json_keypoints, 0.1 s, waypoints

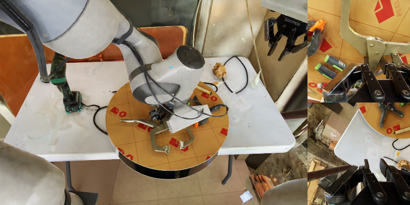R 422 -321 343, -1 0 -100, 73 69 -1, 31. L 330 5 105, 21 15 -96, -56 83 1, 32. Camera -116 -4 694, 66 7 -75, 10 -100 -1
{"right": {"points": [422.5, -321.2, 463.2, 403.4, -338.7, 343.4, 440.2, -304.1, 343.1]}, "left": {"points": [303.9, -13.1, 220.8, 315.2, 26.8, 105.3, 344.2, -16.0, 104.9]}}

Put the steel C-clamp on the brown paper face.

{"right": {"points": [422.5, -320.1, 462.4, 403.4, -337.9, 342.5, 441.3, -303.2, 342.4]}, "left": {"points": [300.3, -6.2, 221.3, 321.9, 21.0, 106.0, 333.4, 4.1, 105.9]}}
